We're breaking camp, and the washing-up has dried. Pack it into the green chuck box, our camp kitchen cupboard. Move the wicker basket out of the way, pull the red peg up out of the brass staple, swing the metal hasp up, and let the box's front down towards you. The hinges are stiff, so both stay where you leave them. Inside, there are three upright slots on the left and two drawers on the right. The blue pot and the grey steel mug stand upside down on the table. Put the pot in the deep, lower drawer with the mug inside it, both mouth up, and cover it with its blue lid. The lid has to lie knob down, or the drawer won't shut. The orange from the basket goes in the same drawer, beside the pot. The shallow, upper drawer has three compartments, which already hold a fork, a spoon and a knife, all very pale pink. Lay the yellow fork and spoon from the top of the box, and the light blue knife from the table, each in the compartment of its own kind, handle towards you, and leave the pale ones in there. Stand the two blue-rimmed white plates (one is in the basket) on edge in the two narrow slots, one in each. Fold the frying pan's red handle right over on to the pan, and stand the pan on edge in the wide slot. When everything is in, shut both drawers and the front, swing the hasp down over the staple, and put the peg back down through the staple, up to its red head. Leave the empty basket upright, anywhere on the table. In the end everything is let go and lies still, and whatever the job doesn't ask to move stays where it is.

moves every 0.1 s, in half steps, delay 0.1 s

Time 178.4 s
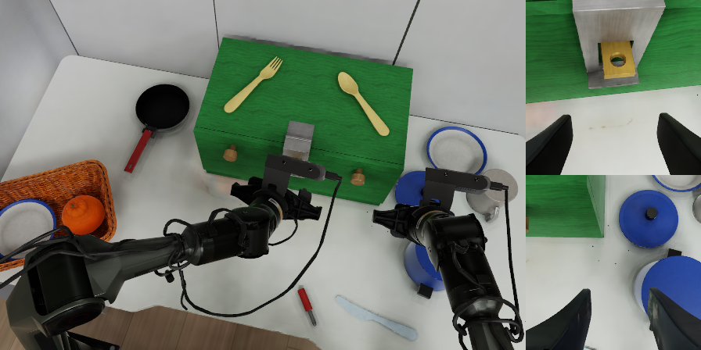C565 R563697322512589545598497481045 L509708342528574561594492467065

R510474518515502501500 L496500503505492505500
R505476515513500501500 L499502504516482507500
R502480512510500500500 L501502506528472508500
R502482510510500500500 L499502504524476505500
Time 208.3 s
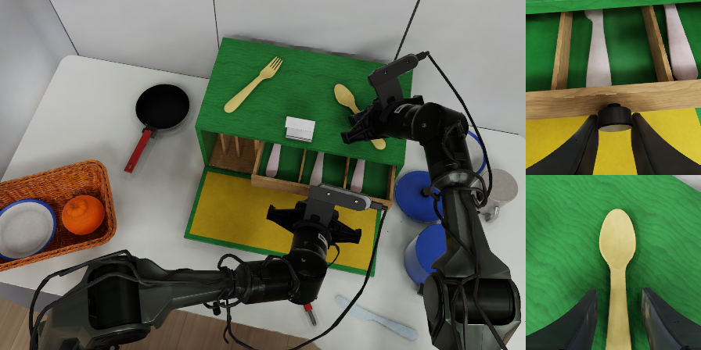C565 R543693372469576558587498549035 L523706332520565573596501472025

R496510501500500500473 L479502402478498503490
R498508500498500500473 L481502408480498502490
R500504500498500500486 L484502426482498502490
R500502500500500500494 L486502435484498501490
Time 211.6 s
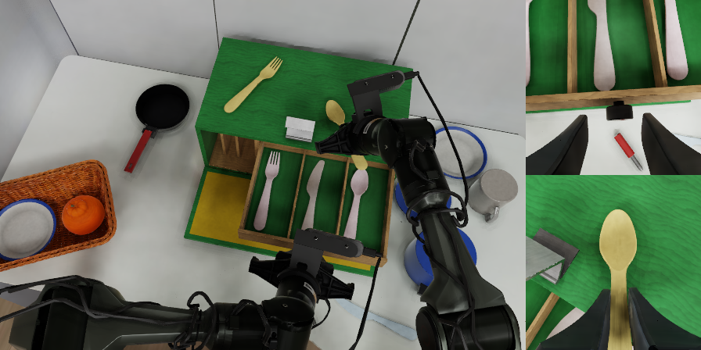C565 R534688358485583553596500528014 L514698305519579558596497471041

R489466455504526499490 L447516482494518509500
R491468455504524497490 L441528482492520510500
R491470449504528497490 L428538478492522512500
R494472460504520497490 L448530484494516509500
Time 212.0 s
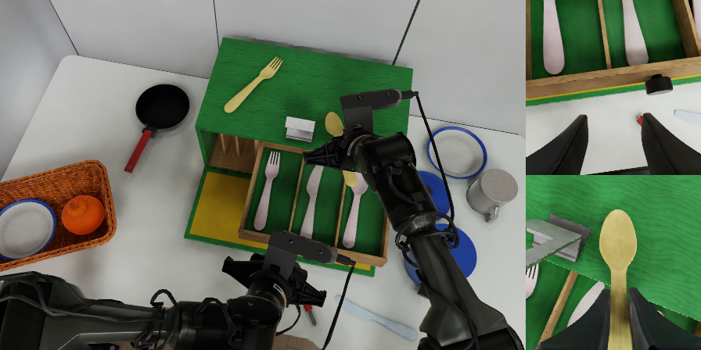C565 R531686350494584554599498514014 L504699302520582554593501464041

R495472458506522499490 L445526491494514509500
R494474454506522499490 L436526495492514510500
R490474445506526499490 L422528498492514510500
R496476460506522499490 L441524500493510508500
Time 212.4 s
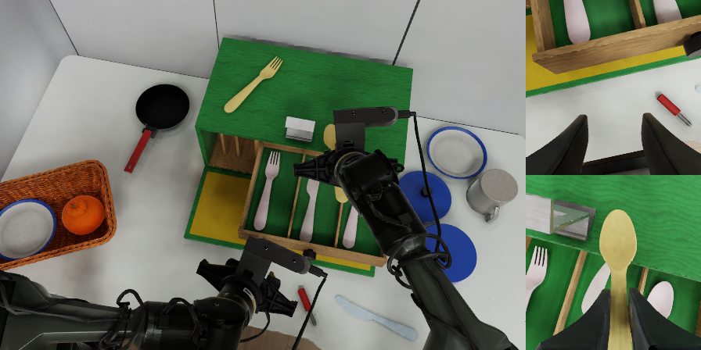C565 R528685342501584555600497503014 L493702300519585549591504458041

R497478456506524499490 L444510514493504504500
R495478446508528498490 L438498527492500502500
R494480444508528498490 L437492532494498501500
R496478444510528500490 L452478543496494499500
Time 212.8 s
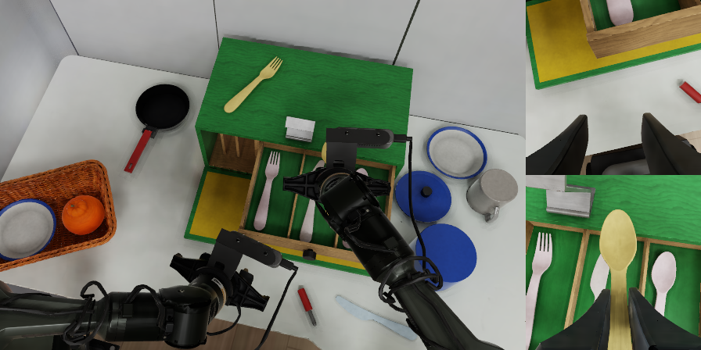C565 R525684334508583555600496491014 L483702302518587545591503458041

R498480443512530499490 L466464552497492496500
R500480441512530499490 L473452559499488494500
R504480462510522500490 L483442563501486494500
R509480484508514500490 L489438564503486493500
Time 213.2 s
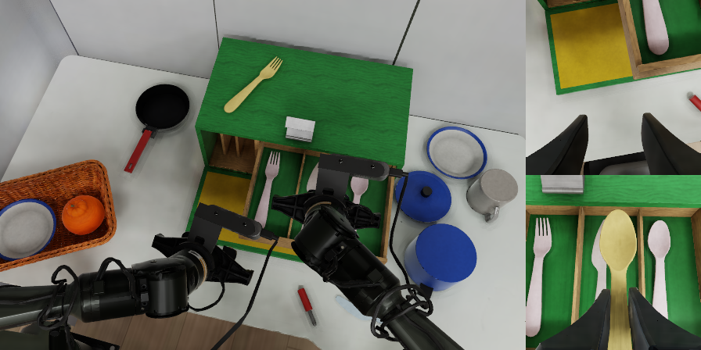C565 R522684324516581556597496478014 L477696310519587545593499463041

R512480498508508498490 L495436564503488493500
R513480501506506499490 L496454548501492496500
R510482500506504499490 L498456549501492496500
R510482500504504499490 L499456555501492496500
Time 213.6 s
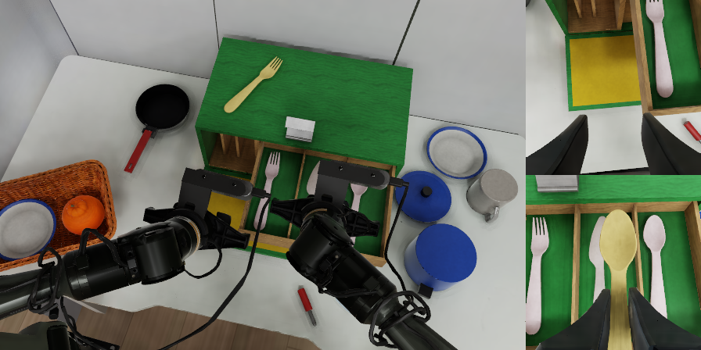C565 R522684323518580557597496475014 L476685319520586548596494471041

R509484502 L501448563503490495500
R504488501 L500462551504492497500
R501490504 L503464553504494497500
R499492504 L504462558504494497500
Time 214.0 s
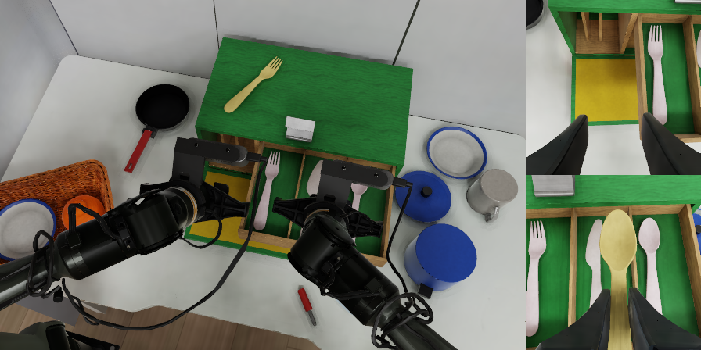C565 R523683323520580557596495474014 L476676328521584551597490477041

R498494502 L504454569503494495500
L503466554
L506470558504498497500
L510470565505500497500
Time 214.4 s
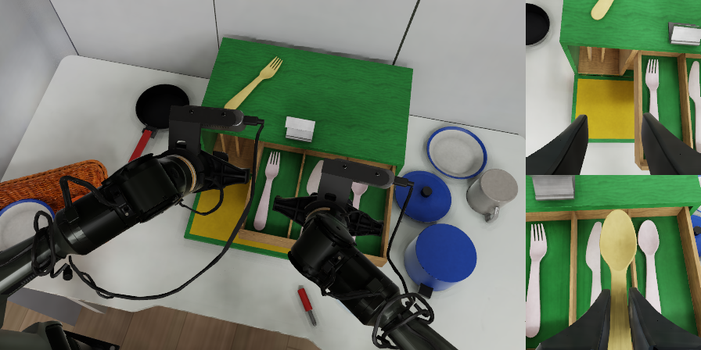C565 R523682323520579558596495473014 L476669337522582553597487481041

L516466576507500496500
L511476561506502499500
L519486563508506498493
L529492570508510498493
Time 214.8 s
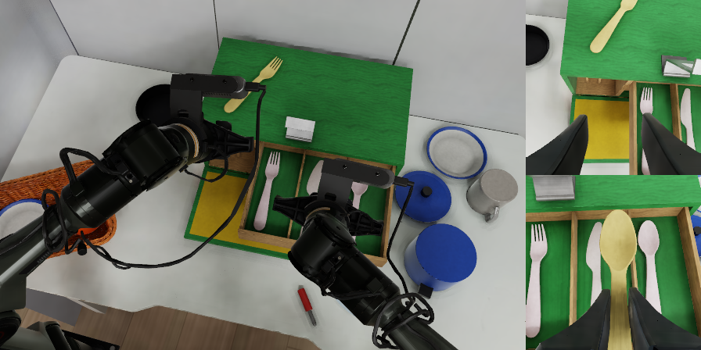C565 R523682323520579558596496473014 L478663347524579556597484482039

L540492582510512498495
L552504583512518498500
L559518577512524498500
L564528572512526498500
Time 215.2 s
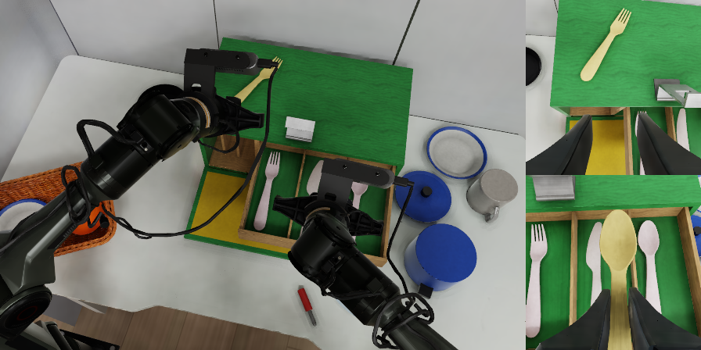C565 R523682323520579558596496473014 L484662358528577557596484475034

L567538566512530499500
L566548560513534503500
L551540547511530504500
L517522554509530506500
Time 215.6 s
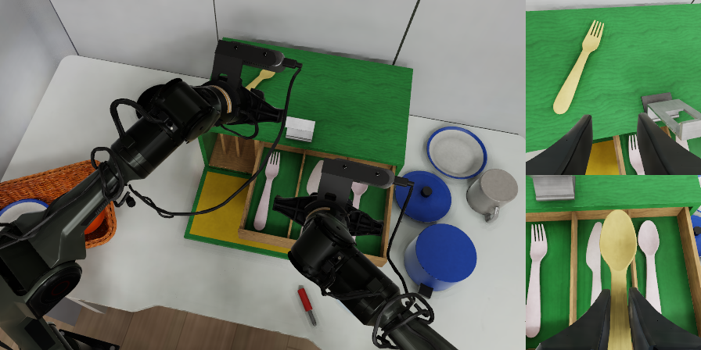C565 R523682323520579558596496473014 L494670366536575555591486460034

L487504564510530510500
L465502579514530509500
L459510578513530512500
L468516564510524510500
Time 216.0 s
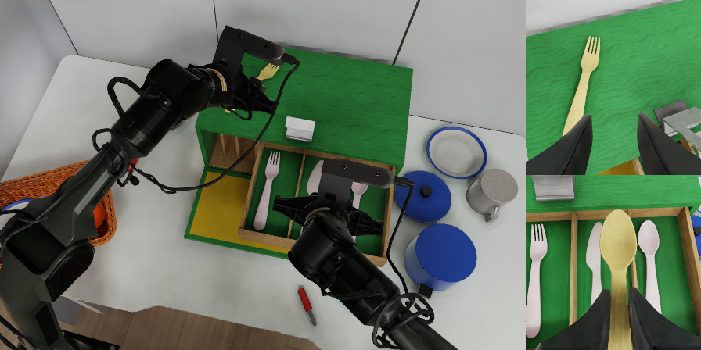C565 R523682323520579558596496473014 L492671376541575552584492446034

L486528552508520507500
L498534539507516503500
L505536532506514501500
L505532532508512500500
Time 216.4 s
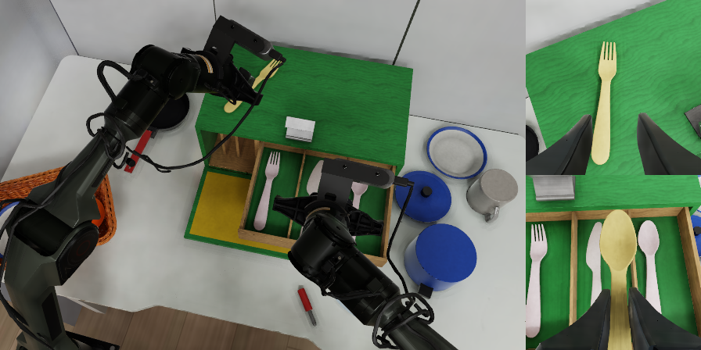C565 R523682323520579558596496473014 L489675383544575550578496437034

L502530530506508501500
L501528526504506501500
L501526524504506501500
L499522525504506499500
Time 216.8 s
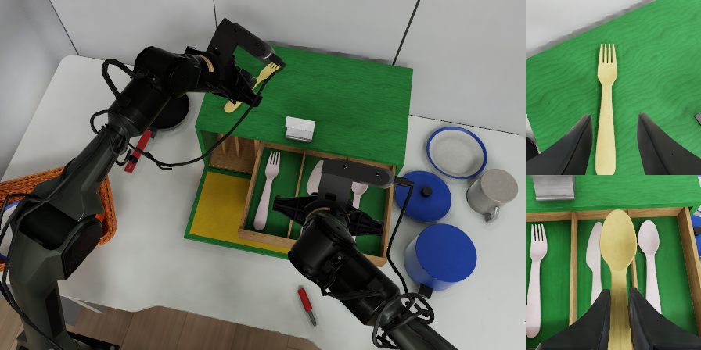C565 R523682323520579558596496473014 L490679385546574549574498433034

L499520525506504499500
L499518525506504499500
L498516521
L497514517
